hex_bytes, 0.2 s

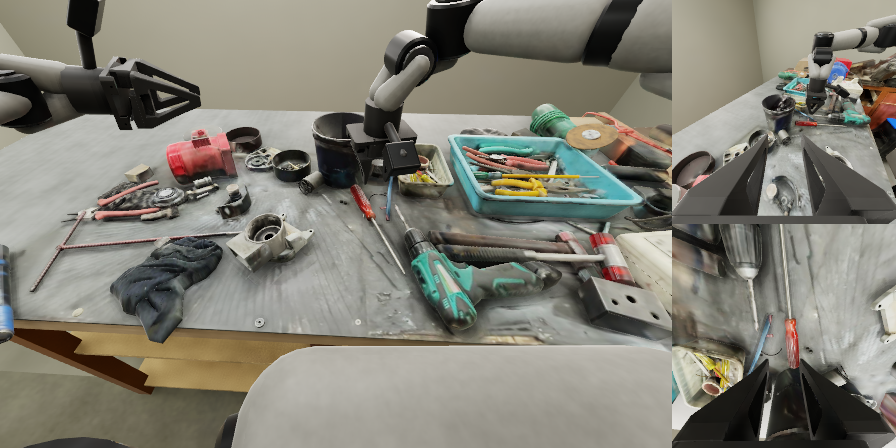R 73 280 398, 1 100 0, -98 1 -20, 37. L -217 140 406, 91 17 37, 38 0 -93, 40. Base. Camera 365, 0 71 70, 100 0 0

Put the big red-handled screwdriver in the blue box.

80483585E80381877A8FA8008008008008008008F2800800800
